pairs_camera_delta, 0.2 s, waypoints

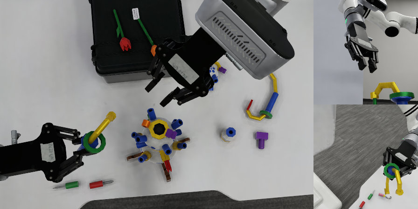R 8 -21 556, -55 53 65, -71 -70 -4, 25. L -108 63 603, 98 -20 -6, 17 93 -32, 14. Camera 977, 0 -27 -96

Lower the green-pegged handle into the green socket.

R: position x=+0 y=-2 z=+0 rotation rx=+0.2 ry=+0.0 rz=+0.1 grip=+1 | L: position x=+35 y=-8 z=+5 rotation rx=-2.6 ry=-0.6 rz=+3.3 grip=-14
